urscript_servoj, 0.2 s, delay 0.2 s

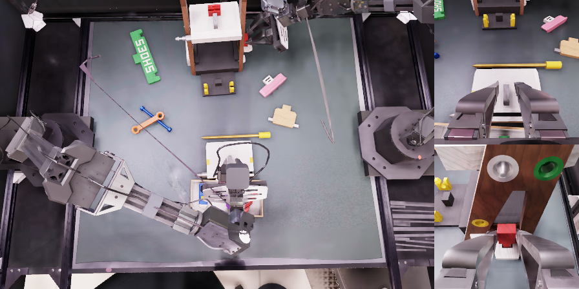R joints -55 24 21 82 44 -121, 309 -69 65, -5 82 -57, 100 6 -1, 20. L joints -26 48 -23 46 94 -128, -55 -9 75, 81 2 -58, 2 -100 0, 19. Camera -160 30 802, 21 0 -98, -2 -100 0
servoj([-0.9532, 0.4260, 0.3670, 1.4314, 0.7723, -2.1128]) # right
rq_move(158) # right
servoj([-0.4468, 0.8417, -0.3991, 0.8090, 1.6491, -2.2295]) # left
rq_move(163) # left

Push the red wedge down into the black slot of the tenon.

servoj([-0.9554, 0.4355, 0.3669, 1.4306, 0.7719, -2.1238]) # right
rq_move(87) # right
